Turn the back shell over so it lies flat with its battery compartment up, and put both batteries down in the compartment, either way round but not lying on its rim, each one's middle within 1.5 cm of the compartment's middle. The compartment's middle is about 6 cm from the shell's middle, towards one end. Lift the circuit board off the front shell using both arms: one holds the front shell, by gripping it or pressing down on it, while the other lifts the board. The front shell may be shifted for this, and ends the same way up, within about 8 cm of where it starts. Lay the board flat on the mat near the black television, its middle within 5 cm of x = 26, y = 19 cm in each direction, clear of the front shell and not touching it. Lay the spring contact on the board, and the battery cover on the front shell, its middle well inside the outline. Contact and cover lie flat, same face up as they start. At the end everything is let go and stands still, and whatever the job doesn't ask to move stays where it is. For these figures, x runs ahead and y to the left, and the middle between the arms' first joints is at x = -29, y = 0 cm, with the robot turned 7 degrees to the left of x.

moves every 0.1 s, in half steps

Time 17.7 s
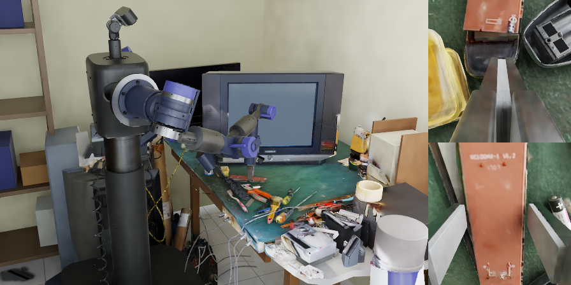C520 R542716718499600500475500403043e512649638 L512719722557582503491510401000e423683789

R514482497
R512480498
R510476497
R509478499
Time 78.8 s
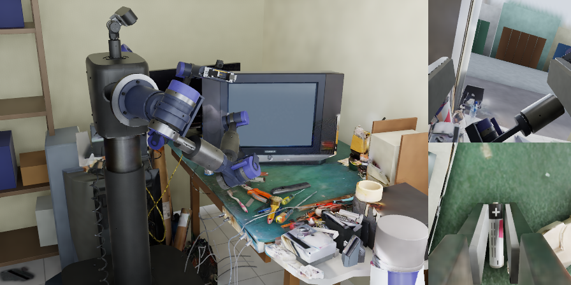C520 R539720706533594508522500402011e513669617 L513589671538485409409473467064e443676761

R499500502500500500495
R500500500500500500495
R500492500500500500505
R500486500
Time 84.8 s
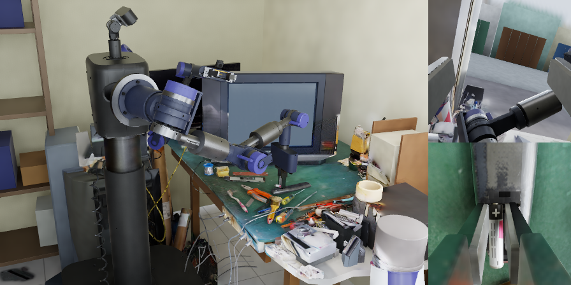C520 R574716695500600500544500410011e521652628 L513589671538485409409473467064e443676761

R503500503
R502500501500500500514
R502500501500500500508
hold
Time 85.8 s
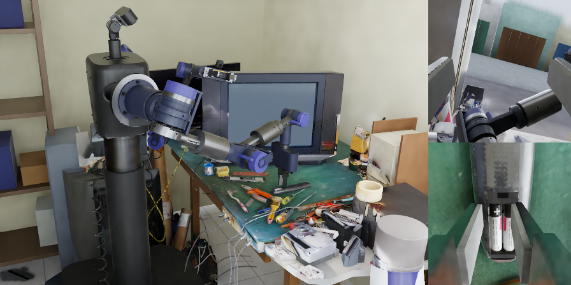C520 R575714695500600500543500410020e522651628 L513589671538485409409473467064e443676761

R500484500
R500484500500500500524
R500476500500500500524
R500472500500500500507
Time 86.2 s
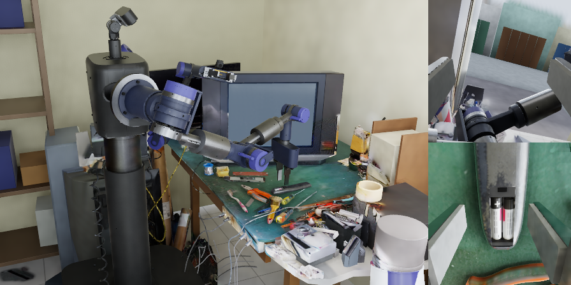C520 R575710695500600500543500410044e523650629 L513589671538485409409473467064e443676761

R500472500
R502472501
R502484501
R500496500
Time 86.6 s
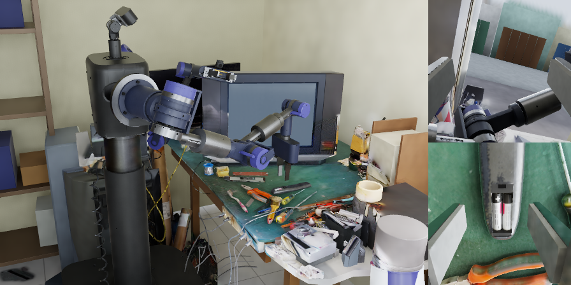C520 R575705695500600500543500410044e523649629 L513589671538485409409473467064e443676761

hold
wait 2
R500498500e500504496
R496492498503502497500e502514486
R487484499507502492500e503530471
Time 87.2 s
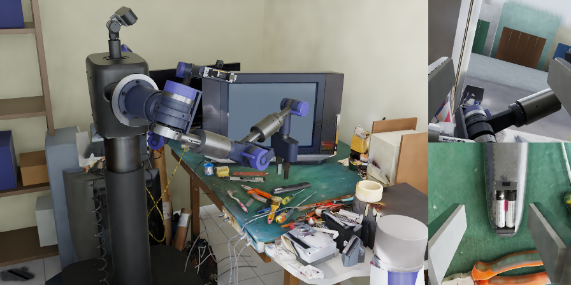C520 R574704696502600502544502410044e523651627 L513589671538485409409473467064e443676761

R471484497507498492500e506540459
R449488492507494492500e507544451
R421496487505488493500e504550441
R391510477502482496500e504548437
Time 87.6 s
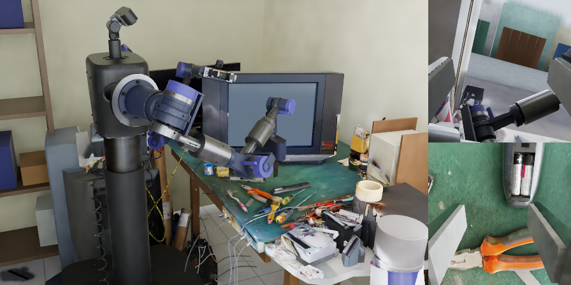C520 R563701694506600508548504412044e524660618 L513589671538485409409473467064e443676761

R366522463498476499500e502548432
R351534446494472504500e502544432
R353542431491472507500e500538435
R369542425489472506500e499530444
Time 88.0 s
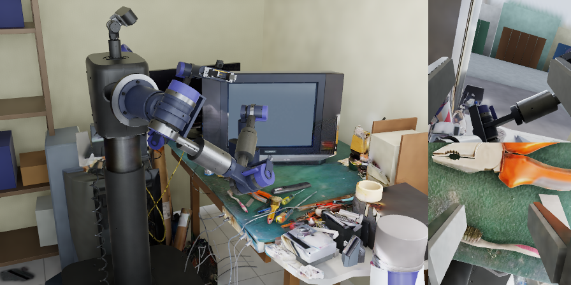C520 R529708682502600504566502424044e525669603 L513589671538485409409473467064e443676761

R397534434490478504500e498522456
R439520458492488503500e499512476
R477508482497496501500e499504491
R495502496
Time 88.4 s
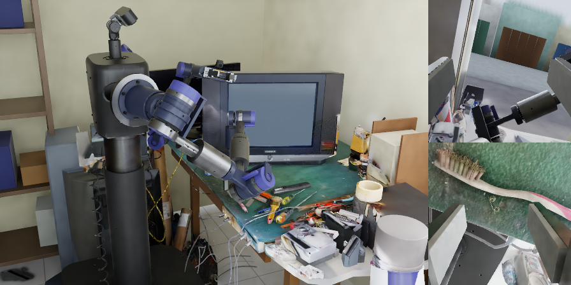C520 R518712674500600500571500430044e524672598 L513589671538485409409473467064e443676761

hold
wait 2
R495506496500486500495
R490514494500472500495
R488516493500468500493
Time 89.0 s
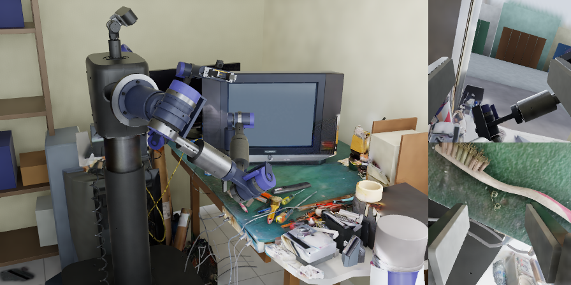C520 R516714673500600500580500440038e525672596 L513589671538485409409473467064e443676761

R488516493500468500493
R493522495500484500493
R499526497500498500493
R498520499500500500493
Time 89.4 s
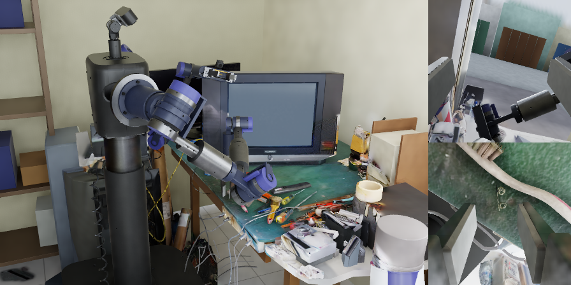C520 R515718673500600501586501449027e526673594 L513589671538485409409473467064e443676761

R500512500500500500493
R500510500500500500493
R500506500500498500494
R503506499
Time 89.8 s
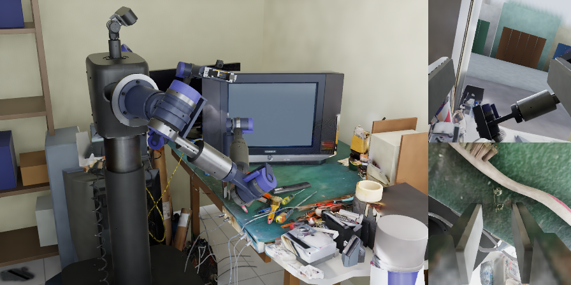C520 R515719672500600500585500448020e526673593 L513589671538485409409473467064e443676761

R504504502
R503502503
R504502506
R505502509
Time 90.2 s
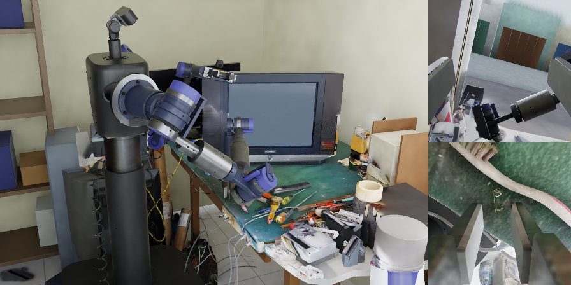C520 R515719673499600500586500448019e526673594 L513589671538485409409473467064e443676761

R503504508
R500506504
R500500500500500500500
R500500500
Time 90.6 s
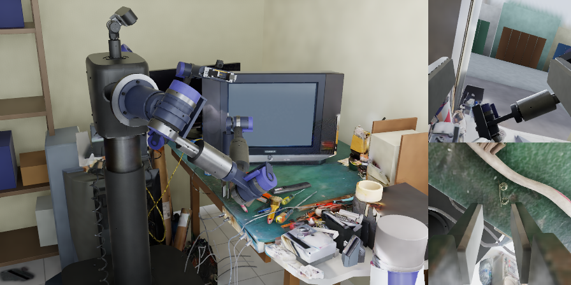C520 R514718673499600500586501449019e526673594 L513589671538485409409473467064e443676761

R504498500
R500492500
hold
hold
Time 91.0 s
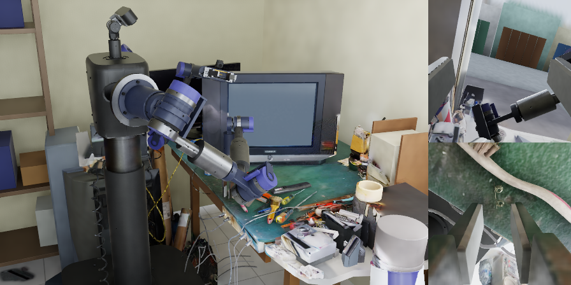C520 R515717672499600500586501449019e526672594 L513589671538485409409473467064e443676761

hold
R502502501498498499500
R504502500499496497500
R504502500501494498500
R504504502500494500500
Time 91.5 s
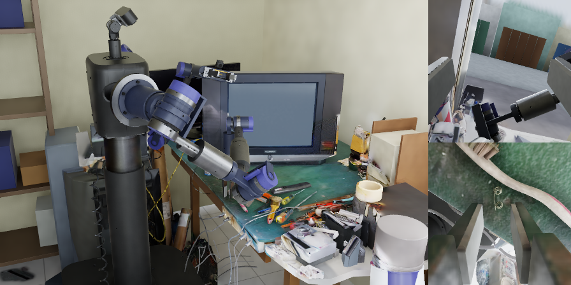C520 R515718673500600500587500451019e527672594 L513589671538485409409473467064e443676761

R504502502
R502502501
R502504501
hold
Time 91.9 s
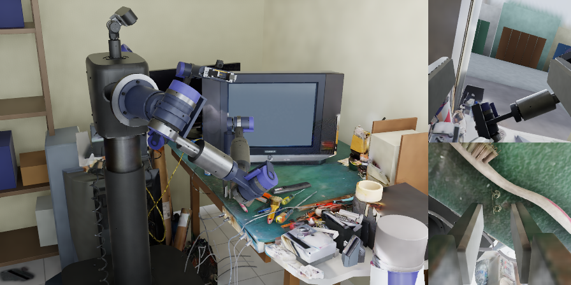C520 R516718673500600500588500452019e527672594 L513589671538485409409473467064e443676761

R502502501
R500504500
hold
hold
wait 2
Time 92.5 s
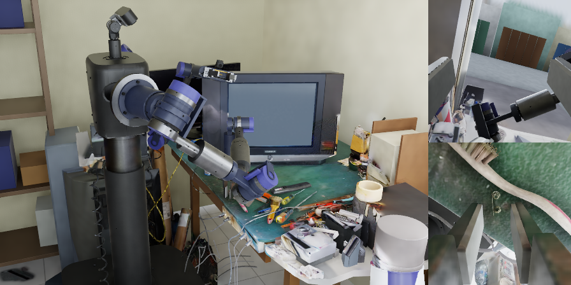C520 R516718673500600500588500452019e527672594 L513589671538485409409473467064e443676761

R500494500500500500495
R498488499500500500495
R495494496501508498500
R492500493501514498500
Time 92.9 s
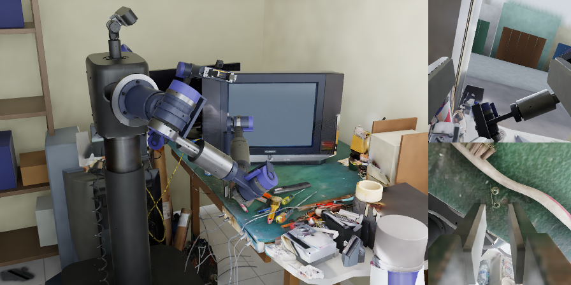C520 R516717672500600500587499450015e527672594 L513589671538485409409473467064e443676761

R493500491500514500500
R494500493500514500500
R495502496500508500500
R498504499
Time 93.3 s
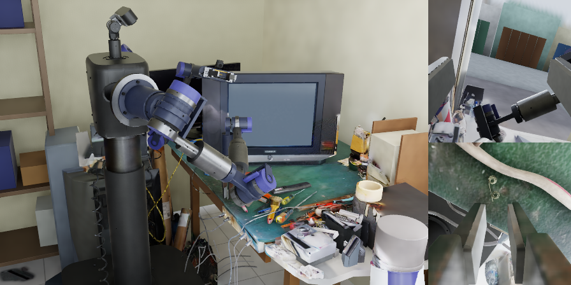C520 R514718671500600499582499443015e525674593 L513589671538485409409473467064e443676761

R500506500
R500506500
R500506500
R500506500
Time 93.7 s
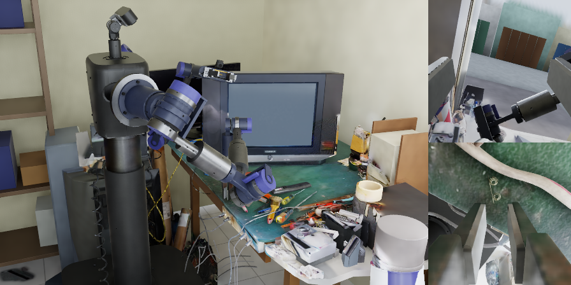C520 R514718671500600500582499442015e525674593 L513589671538485409409473467064e443676761

R500504500
R500502500
R501502503
R503502503
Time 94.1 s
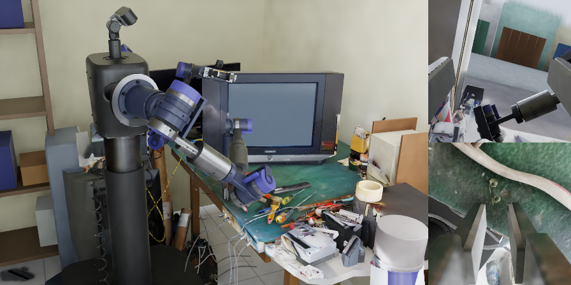C520 R514719671500600499581499442015e525674593 L513589671538485409409473467064e443676761

R503500503
R503500503
R503500503
R503500503
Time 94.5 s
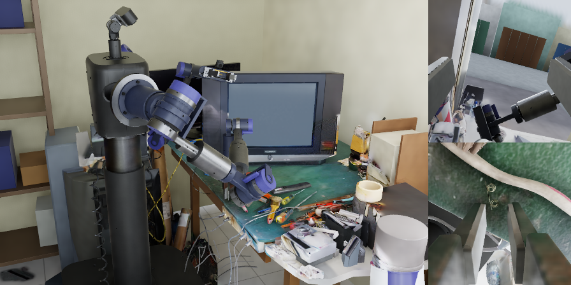C520 R515719671500600499581499442015e525674593 L513589671538485409409473467064e443676761

R500500504
R502500505
R503500503
R503500503
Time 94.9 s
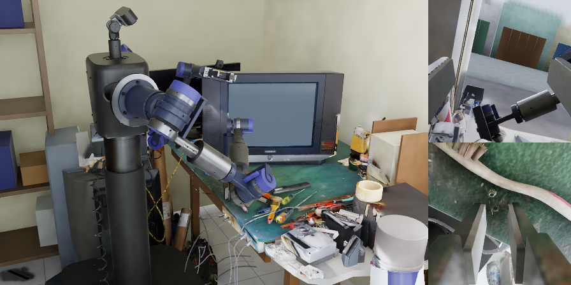C520 R516719672500600499581499442015e525673594 L513589671538485409409473467064e443676761

R503500503
hold
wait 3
R499502502
R499504502
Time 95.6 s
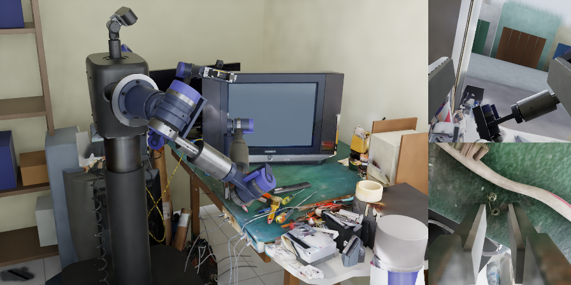C520 R516720673500600499581499442015e525673594 L513589671538485409409473467064e443676761

R497502501500500500495
R497500501500500500495
R500500500500500500495
R500500500500500500495
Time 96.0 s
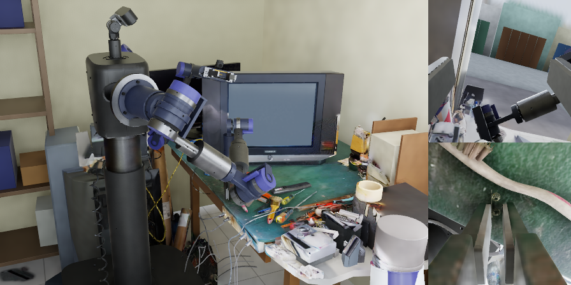C520 R516720673500600499581499442007e525673594 L513589671538485409409473467064e443676761

R500500500500500500495
R500500500500500500495
R500500500500500500495
R500492500500500500507
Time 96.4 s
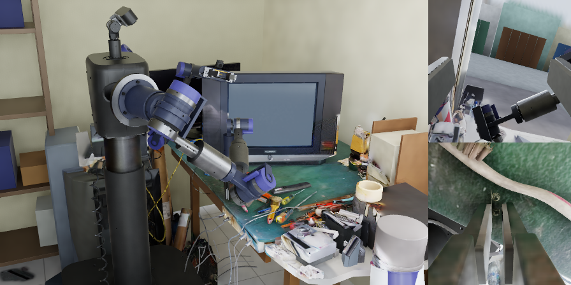C520 R516720673500600499581499442007e525673594 L513589671538485409409473467064e443676761

R499484497
R498478499
R500474500
R500472500
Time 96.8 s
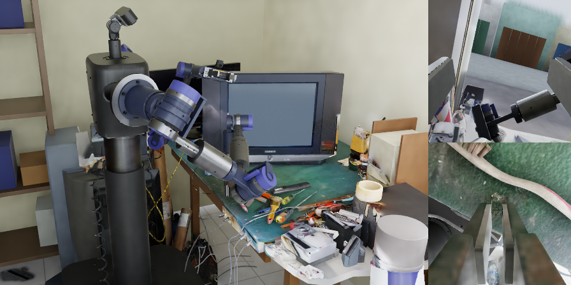C520 R516715672501600499582499442007e526672596 L513589671538485409409473467064e443676761

R500472500
R500476500
R500488500
hold
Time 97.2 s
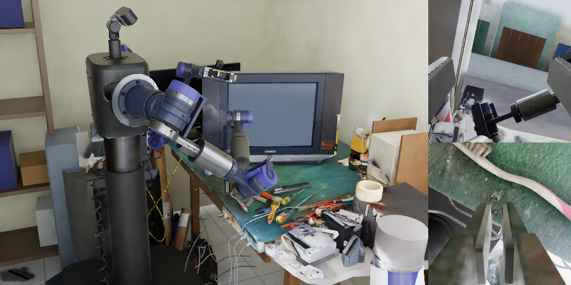C520 R516711672501600499582499442007e527671597 L513589671538485409409473467064e443676761

hold
hold
R503500510e498498504
R516496535504502500500e497494518
R531492567511506500500e493490532
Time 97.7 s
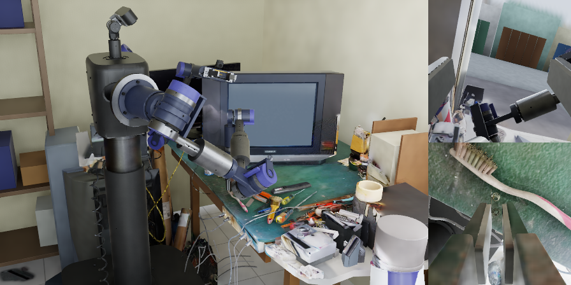C520 R518711678501600502581501441007e526670600 L513589671538485409409473467064e443676761

R544488594513508501500e491484548
R556486611515508500500e488476562
R561486620516508498500e485472569
R562486623514506497500e480466576
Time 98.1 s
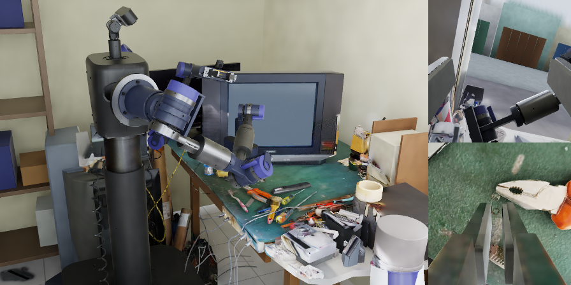C520 R531708702502599513577507436007e523665613 L513589671538485409409473467064e443676761

R559490619512504496500e476460579
R550498611510502496500e473458577
R539504600506498496500e468456573
R527510587504496495500e468456569
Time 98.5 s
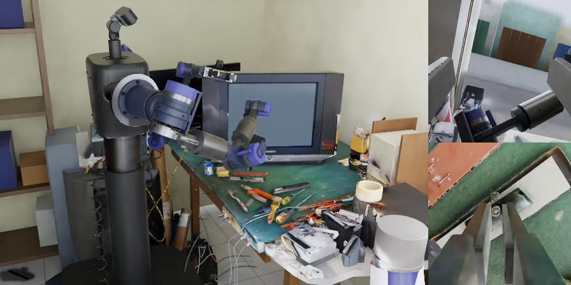C520 R541709725505598519577508437007e517656629 L513589671538485409409473467064e443676761

R514514571502494494500e468460558
R505518556500492496500e471462551
R497516544499494497500e474468541
R493512532499494497500e480476528
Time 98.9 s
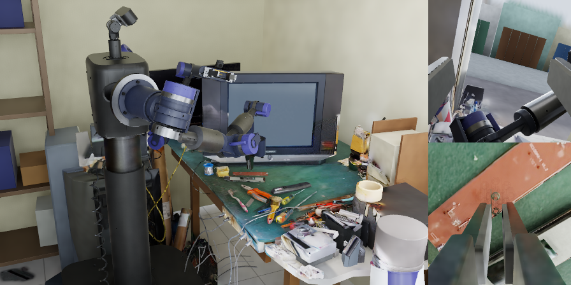C520 R543712735507598519580506440007e512649638 L513589671538485409409473467064e443676761

R493508517e489486517
R498504506e496496505
hold
hold
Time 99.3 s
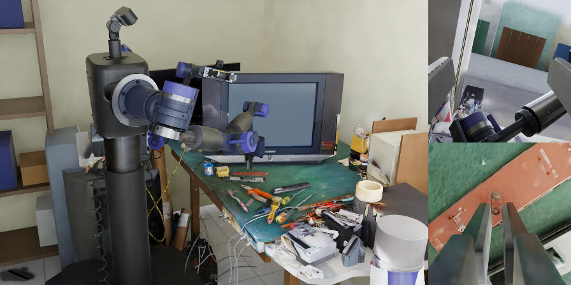C520 R542713738507598519581506441007e510647640 L513589671538485409409473467064e443676761

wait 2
R500510500
R503520499503500499500
R503522499
R498520499
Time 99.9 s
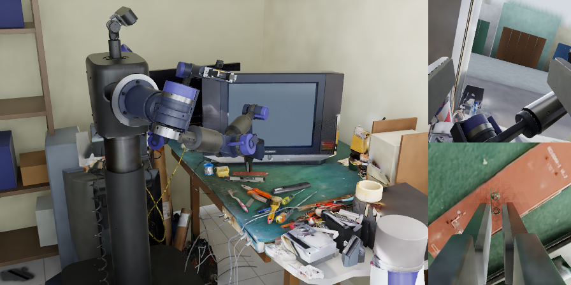C520 R542716738507597521581506442007e509649639 L513589671538485409409473467064e443676761

R498516499
R500510500
R500508500
R500504500501500498514
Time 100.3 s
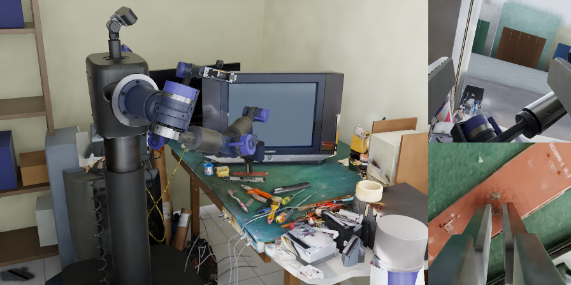C520 R542718738508598521581506442007e509649639 L513589671538485409409473467064e443676761

R500500500501500498508
hold
hold
hold
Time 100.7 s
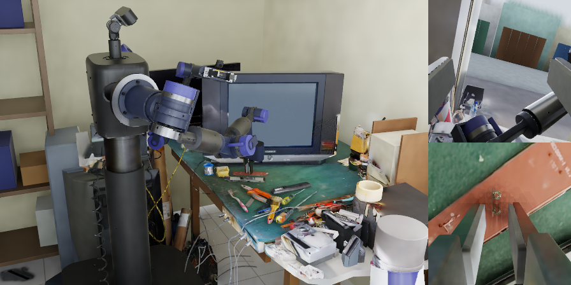C520 R542719738508597521581506442016e509650639 L513589671538485409409473467064e443676761

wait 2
R499490497
R498478495
R499484497
R499484497500500500520
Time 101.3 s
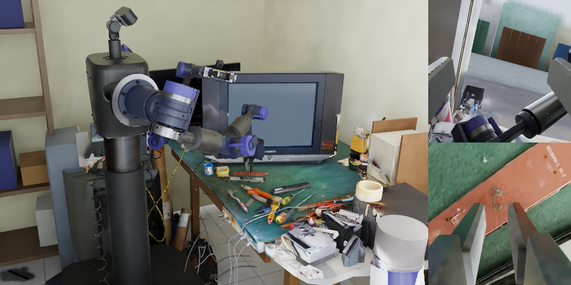C520 R541716738508597521582506443016e509650639 L513589671538485409409473467064e443676761

R498476495500500500520
R499472493
R500484496
R501496498
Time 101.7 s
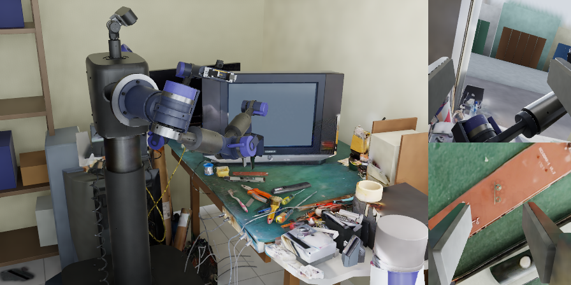C520 R541711736509597521582505443036e510650638 L513589671538485409409473467064e443676761

hold
hold
hold
hold
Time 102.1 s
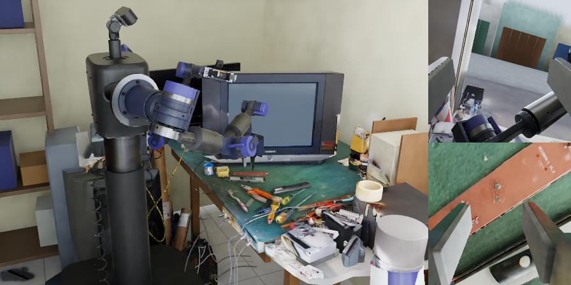C520 R541711736509597521582505443036e510650638 L513589671538485409409473467064e443676761

hold
hold
hold
hold
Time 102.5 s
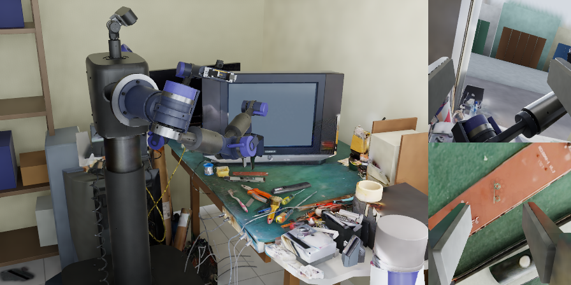C520 R541711736508597521582505443036e510650638 L513589671538485409409473467064e443676761

hold
hold
hold
hold
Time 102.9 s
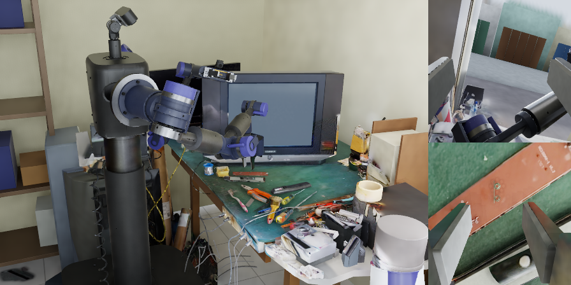C520 R541711736508597521582505443036e510650638 L513589671538485409409473467064e443676761

done
